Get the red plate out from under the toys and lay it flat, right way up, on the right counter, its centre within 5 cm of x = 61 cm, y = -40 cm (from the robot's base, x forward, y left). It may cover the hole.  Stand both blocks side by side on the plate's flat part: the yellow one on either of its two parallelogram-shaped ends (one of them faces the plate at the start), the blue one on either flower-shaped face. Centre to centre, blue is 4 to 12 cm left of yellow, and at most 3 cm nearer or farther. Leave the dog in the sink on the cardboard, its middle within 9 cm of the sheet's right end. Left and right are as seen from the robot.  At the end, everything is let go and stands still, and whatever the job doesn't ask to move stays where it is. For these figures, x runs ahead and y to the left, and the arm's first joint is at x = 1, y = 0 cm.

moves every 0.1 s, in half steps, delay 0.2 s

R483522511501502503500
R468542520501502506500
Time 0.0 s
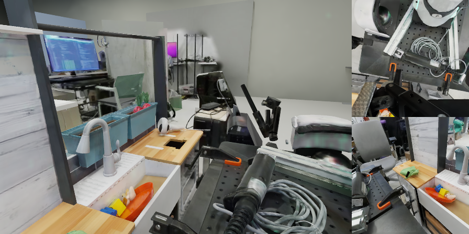C517 R539466338528596493480498402089e626399292

R444580537503504509500
R429608549502506511500
R418628559503510514500
R415636564503510514500
R414636565504512512500
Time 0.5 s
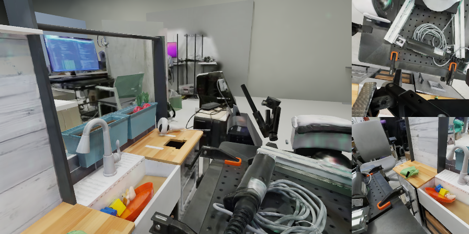C517 R528478344520598494479499402089e620395295

R413636567504510512500
R413634567504510512500
R412636569503510514500
R410636568503512514500
R408636566501512513500
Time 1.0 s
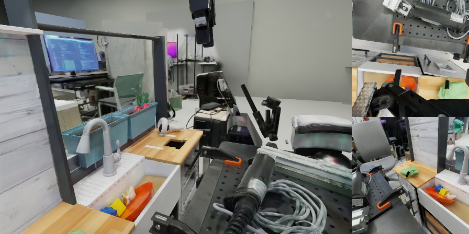C517 R511502355509600497475499403089e600388305

R407636565501510513500
R403636568501510513500
R399636570503508514500
R396638570503506514500
R396640570503506514500
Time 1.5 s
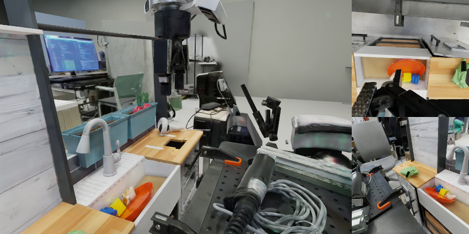C517 R496524365500600499469499405089e576387316

R395640572503506514500
R396644570503504514500
R397646569504504512500
R402650565502502511500
R403654563502502508500
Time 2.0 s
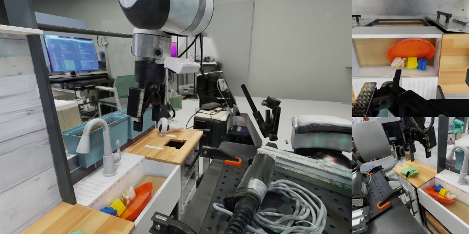C517 R477550377489599502464498407089e546401331

R408658556500502507500
R411660551500502507500
R421648544
R429634539
R443602532
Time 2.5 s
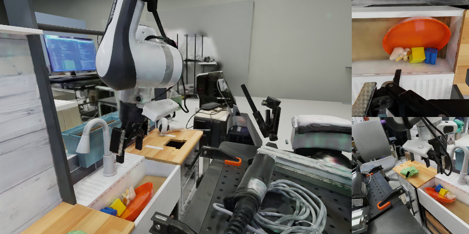C517 R464574385486599503463498407089e529420342

R454576527
R468542520
R480520513
R487506508
R494500506
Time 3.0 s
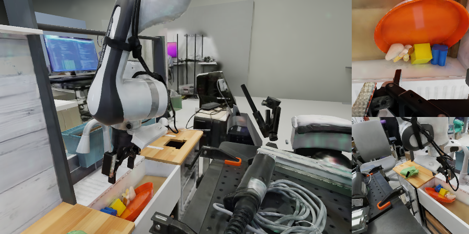C517 R456591389485599503462497407089e520436348

hold
hold
hold
hold
hold
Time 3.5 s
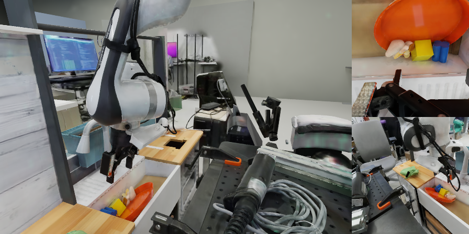C517 R455591390484599503462497407089e520438349

hold
hold
hold
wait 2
R493526503498506499482
R487554506497512501482
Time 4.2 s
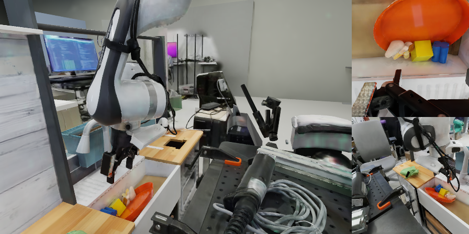C517 R455591390484599503463496407089e520438349

R478582507496516502465
R473602508495520504475
R472602510497518505482
R472596513499514504492
R474578514501510506500
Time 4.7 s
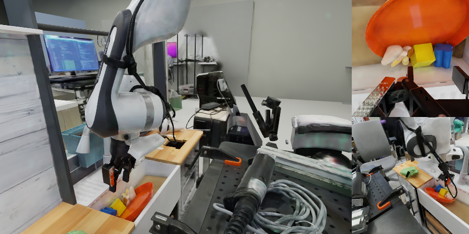C517 R454601390484599501458494410055e518446350

R475564512502508504500
R476548511502506504500
R480538508501506503500
R484524506
R488514504
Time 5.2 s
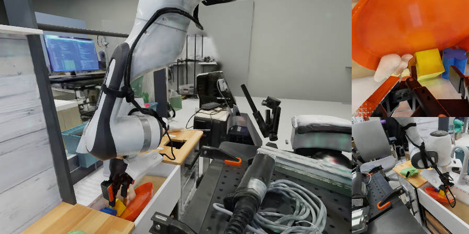C517 R451615391482598501455493411051e516460352

R491506503
R493502503
hold
hold
R506504506
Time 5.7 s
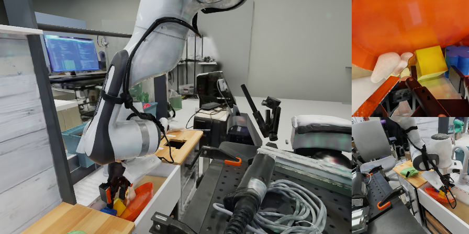C517 R449616392481598502453493412051e516463352

R510506514
R513502520520506492500
R517500525537512484500
R513502520556516477500
R506502509565518474500
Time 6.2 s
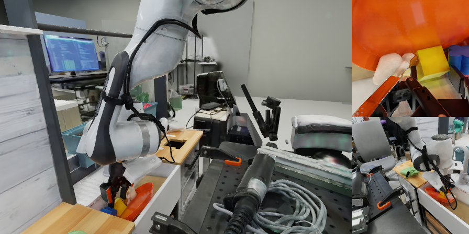C517 R451617395484599507449498414051e514465346

R497500501552512484500
R496498502534506492500
R504500512517502497500
R510496528507502500500
R510492533
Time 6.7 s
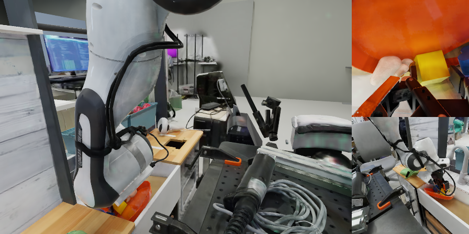C517 R450618392496594533445526421051e504471322

R502490526
R498492511502500501460
R496496499500498500460
R497498493500498500460
R500500493498498499462
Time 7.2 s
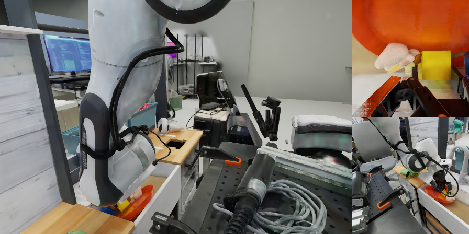C517 R452617397497594535443527422039e505472322

R501500491498498499462
R503500492498498499462
R502500494
R503500495
R502500497
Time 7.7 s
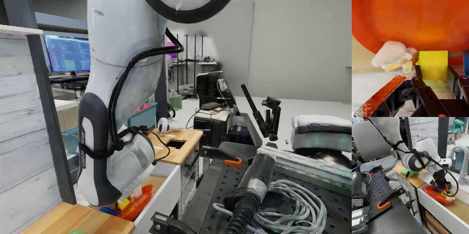C517 R451617397496594535444527422039e504472322

R504500498
R504498498
R504500498
R504498498
R504498498
R504498498
R504498498
R504498498
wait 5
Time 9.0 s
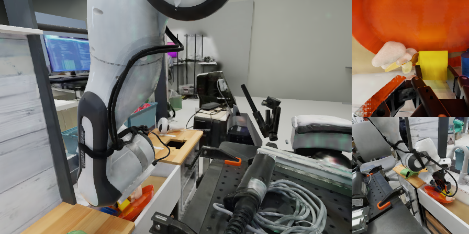C517 R452617396497594535444527422039e504471321

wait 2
R502474494
R504446486
R508410484502500501490
R511380483505502503490
R522378532511510512490
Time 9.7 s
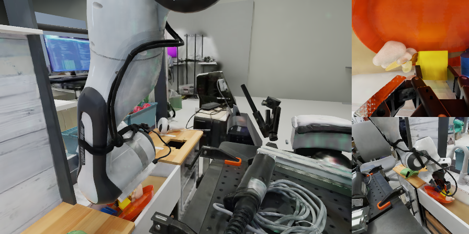C517 R452615396497594534444527422039e504468322

R535384581517516521490
R548402630522522529490
R555418661524526533490
R551428673525528535490
R541432671523526537490
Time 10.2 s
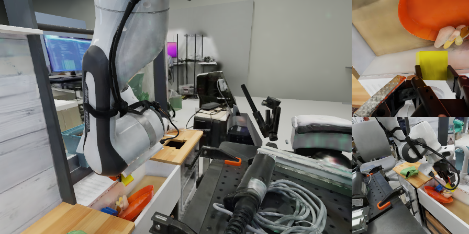C517 R457594409488589544433526430039e507454326

R531432667523526537490
R522434663523526537490
R491458659522522536490
R462484655518520534490
R439524632516514527490
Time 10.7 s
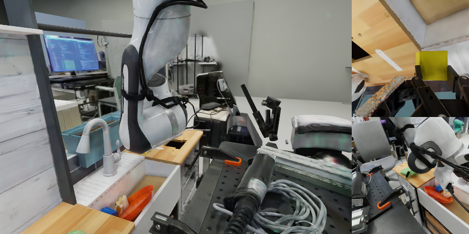C517 R468582441480578559418520446039e512455343

R424560611515510522490
R435580570510504514490
R446584539508502510490
R456570519507498507490
R465552513504498505490
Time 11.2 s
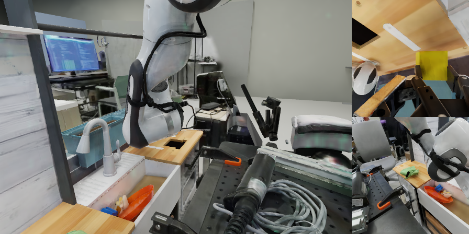C517 R463586458477573565412513454039e515467351

R468530512504498505490
R471516512
R473510511
R477508509
R481510507
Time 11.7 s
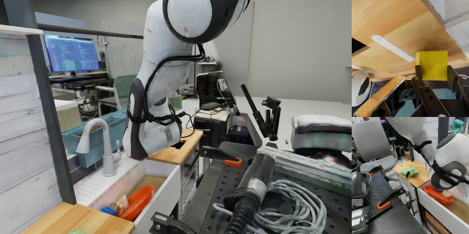C517 R461592459475571566413513453039e515476351

R482510505
R484508502
R488504499
R492500497
R498500496
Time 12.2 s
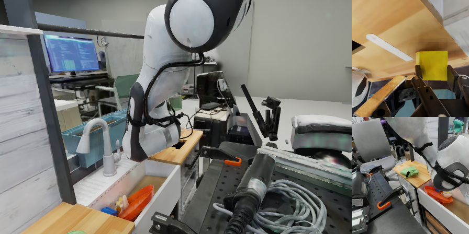C517 R459593460474571566412512453039e516479351

hold
R504500498
R504500498
R504500498
R504500498
R504500498
R504500498
R504500498
R504500498
R504500498
R504500498
R504500498
R504500498
R504500498
R504500498
R504500498498500499518
R504500498498500499518
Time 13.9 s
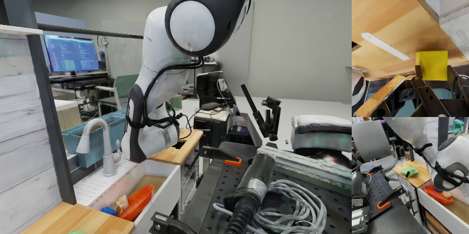C517 R458593460474570566412512453039e515480350

R501500498500500500518
R497496501500500500511
R492492502
R491490503
R493492503
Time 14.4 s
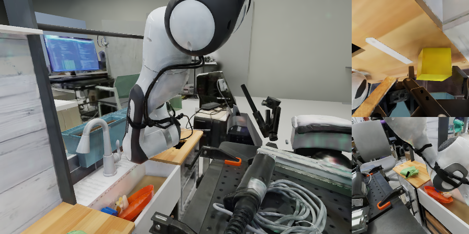C517 R460594460475571566412512454057e515479350

R496496502
hold
hold
hold
hold
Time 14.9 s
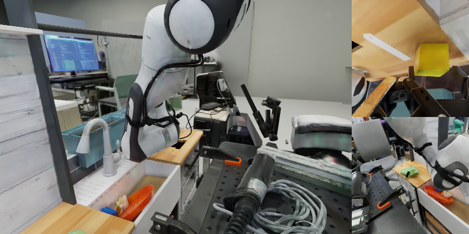C517 R459593460475571566412512454057e515476350

R504478491
R509454479
R512442438491490499500
R515436402481480500500
R514458356463462497500
R516474331452450497500
R518480320446442498500
R524482319443440499500
